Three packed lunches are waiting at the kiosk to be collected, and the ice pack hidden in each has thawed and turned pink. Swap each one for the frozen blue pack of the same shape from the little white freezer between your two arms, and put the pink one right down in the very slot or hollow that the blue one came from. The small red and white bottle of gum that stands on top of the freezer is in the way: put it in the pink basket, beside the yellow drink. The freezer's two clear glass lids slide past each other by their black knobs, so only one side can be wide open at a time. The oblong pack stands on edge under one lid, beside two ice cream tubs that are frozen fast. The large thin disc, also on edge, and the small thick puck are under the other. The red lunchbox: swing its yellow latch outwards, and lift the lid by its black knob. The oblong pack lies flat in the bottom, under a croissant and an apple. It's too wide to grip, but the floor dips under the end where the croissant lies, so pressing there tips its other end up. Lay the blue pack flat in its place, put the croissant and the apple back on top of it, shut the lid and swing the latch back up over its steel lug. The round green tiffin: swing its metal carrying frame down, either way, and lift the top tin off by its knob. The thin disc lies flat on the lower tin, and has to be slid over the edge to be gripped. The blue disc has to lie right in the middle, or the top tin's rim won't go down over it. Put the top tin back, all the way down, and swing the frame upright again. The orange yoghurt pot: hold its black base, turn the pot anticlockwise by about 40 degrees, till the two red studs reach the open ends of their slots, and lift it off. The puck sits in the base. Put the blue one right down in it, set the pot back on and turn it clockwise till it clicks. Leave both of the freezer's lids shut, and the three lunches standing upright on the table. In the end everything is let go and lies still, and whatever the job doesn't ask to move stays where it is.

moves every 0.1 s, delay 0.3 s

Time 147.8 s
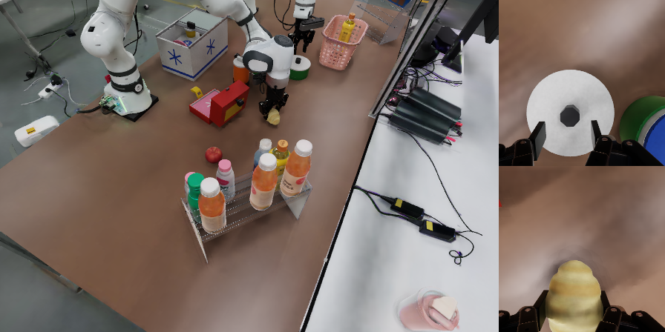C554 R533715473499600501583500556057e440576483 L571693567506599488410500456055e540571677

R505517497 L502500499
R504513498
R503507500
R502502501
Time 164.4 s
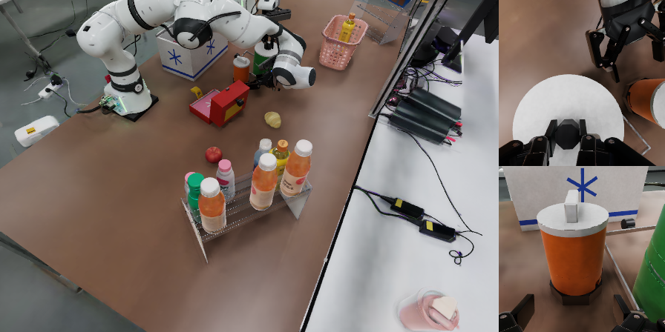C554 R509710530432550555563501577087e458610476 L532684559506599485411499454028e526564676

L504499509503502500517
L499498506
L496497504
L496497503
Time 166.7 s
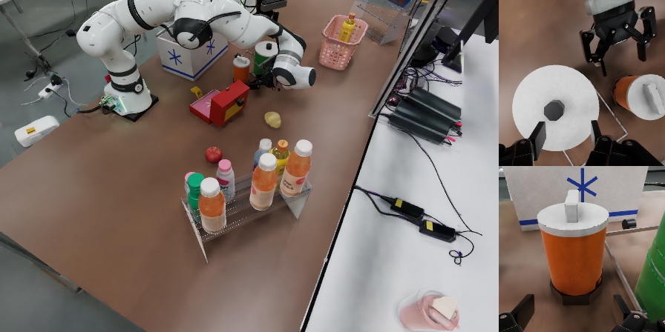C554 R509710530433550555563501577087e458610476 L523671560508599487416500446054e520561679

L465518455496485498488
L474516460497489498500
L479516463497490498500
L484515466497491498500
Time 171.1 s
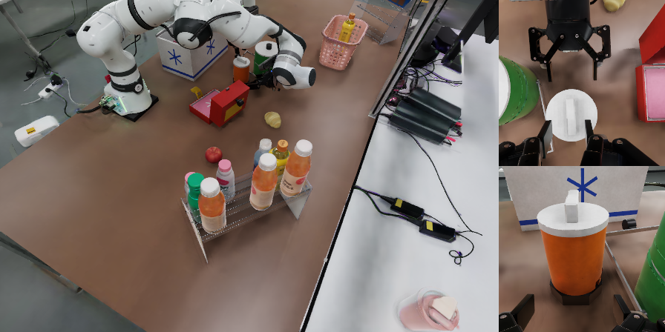C554 R509710530433550555563501577087e457610476 L498677539519597485437501423040e511574660

R486506513497499495500 L502511498500498500500
R484508515497499496500 L505524495
R483505512497499497500 L507534492
R486503507497499498500 L507537490
R489505504497500498500 L505530489
R490507505 L503520490
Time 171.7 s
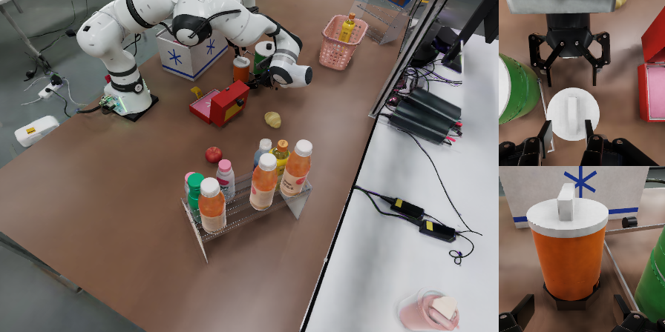C554 R506712533434552554563500577087e457607476 L498679540519597486437501422040e511575660

R490508506 L502510490
R489508508e498495500 L502504490
R490508509e499497499 L502503490
R492506507 L502503490
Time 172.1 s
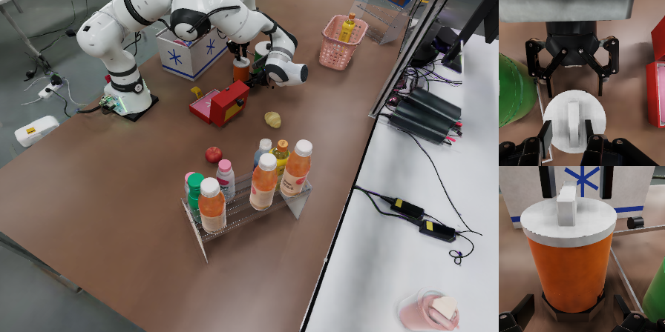C554 R502714535434553553563500578087e456604477 L499687540518598487437501422040e512578658

R493505505 L501504491
R494504502 L500504492
R494504500 L499504493
R494504500 L498503495
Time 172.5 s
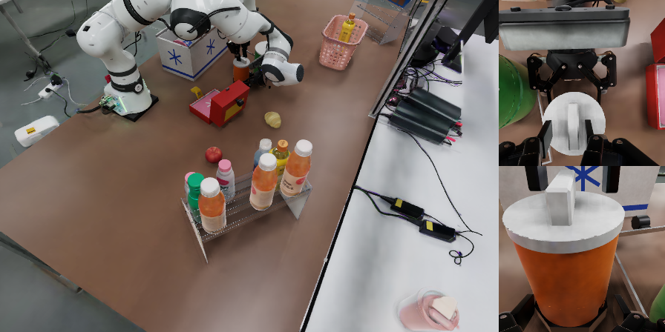C554 R499716538434554553562500578087e456603477 L500687539518597486438501422040e512578657

R495503500 L499502497
R497501499
hold
R501498498 L501498502
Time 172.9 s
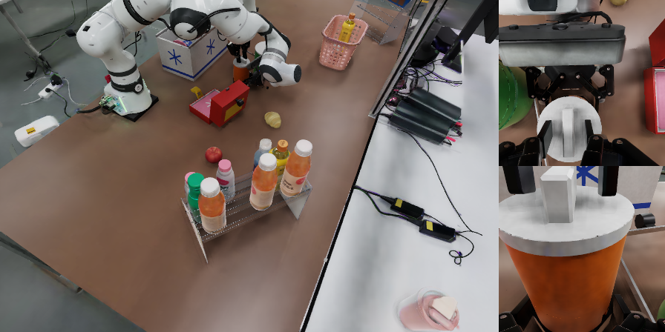C554 R497718539434554553563500578087e455603477 L500688537519597486438500422040e512579656

R502498498 L501498502
R502499498 L501499503
R502499498 L501499503
L501499503
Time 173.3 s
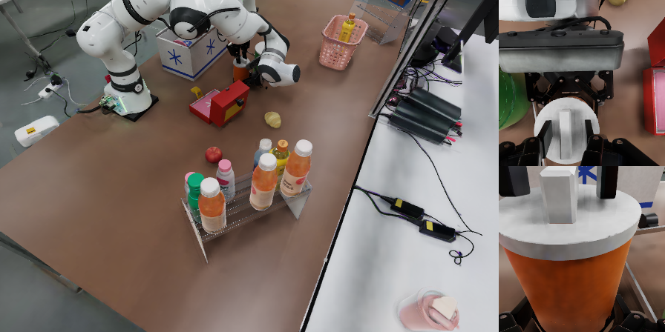C554 R496718539434554553563500578087e455602477 L499688537519597485438500422040e512580656

L501499503
L501499503
L501499503
L501499503
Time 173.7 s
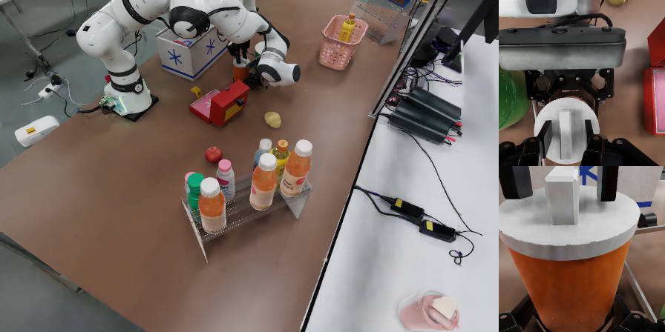C554 R497718539435554553563500578087e455602477 L499688537519597485438500422040e512580656

L501499503
L501499503
R500500501500500501460 L501499503500500500460
R500500501500500501460 L500499502500500500460
R500500501500500501460 L500499502500500500462
R500500501500500501460 L500499502500500500479
R500500501500500501460 L500499502500500500488
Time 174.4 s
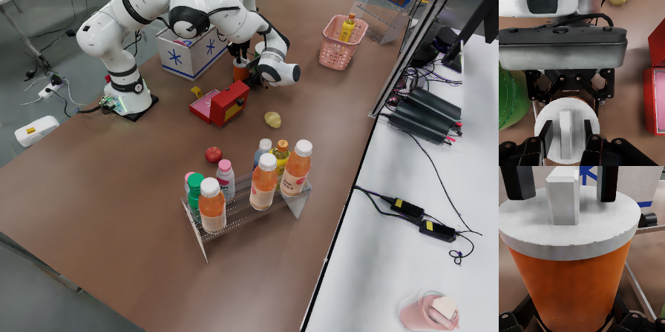C554 R497718539435554553563500578081e455602476 L500688537519597485438500422030e512580656

R500500501500500501460 L500499502500500500488
L500499502500500500488
L500499502
L500499501
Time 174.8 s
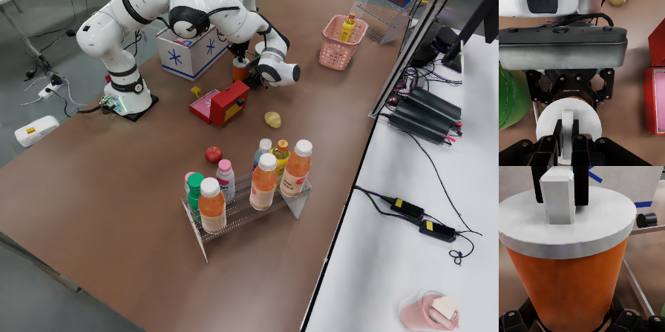C554 R497718539435554553563500578078e455602477 L500688537519597486438500422013e511580656

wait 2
R501502500 L501499501500491500490
R501503500 L501499501500483500490
R501503499 L501499501500477500490
R501503499 L500499499501475499490
R501503499 L500499498501473499490
R501503498 L500499496502472500490
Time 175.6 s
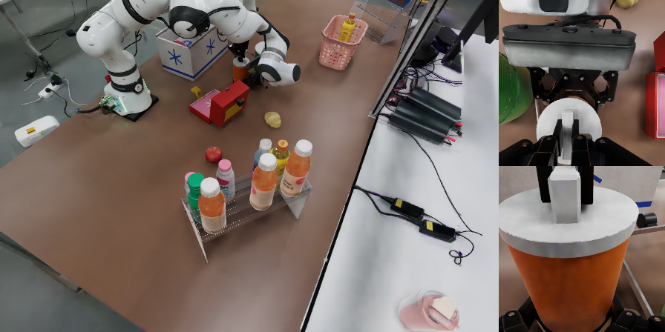C554 R497718539435554553563501578078e455602477 L500688538519597486445499416013e511579656

R501503496 L500500495502472501490
R501504496 L500500493502471501490
R500504496 L500501493502471501490
R500505496e501505492 L499501493502471501490
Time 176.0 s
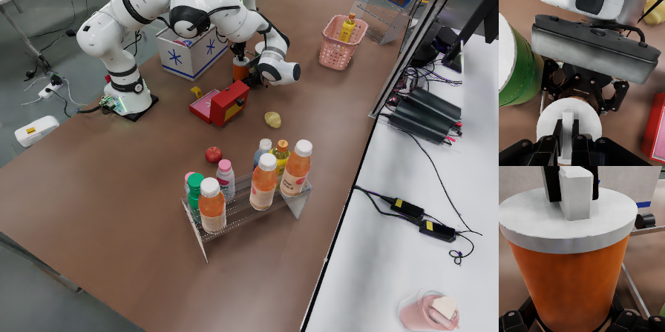C554 R497717540434554552563502578078e455602477 L500688540523597491468499405013e508580655

R500504496e500504492 L499501493502480501490
R500504496 L499500492502488501490
R500503497 L498500492502494501490
R500503497 L497502492502497501490
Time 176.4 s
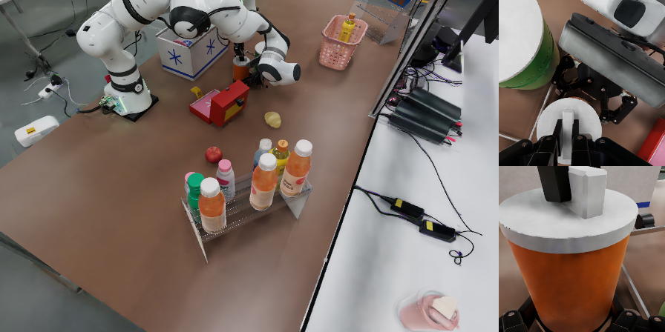C554 R497718540434554553563502577078e455602477 L500688540524597498498499400013e506583653

R500503499 L496504493
R500503500 L495506493
R500503500 L495506493
R500503500 L496504494
